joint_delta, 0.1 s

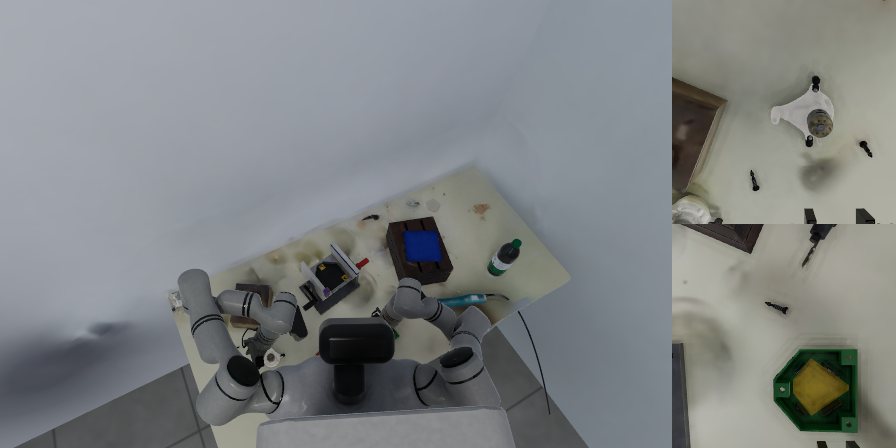R joints 38 107 -111 -123 -128 -119 307, 212 -118 111, 3 11 -99, -83 -55 -9, 19. L joints -59 -82 142 127 100 109 -211, 143 264 127, -11 38 -92, -95 -31 -1, 39. Camera -146 48 1287, 54 -4 -84, -4 -100 2

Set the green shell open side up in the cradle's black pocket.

R511511498510512480515499 L500492522499507498500501
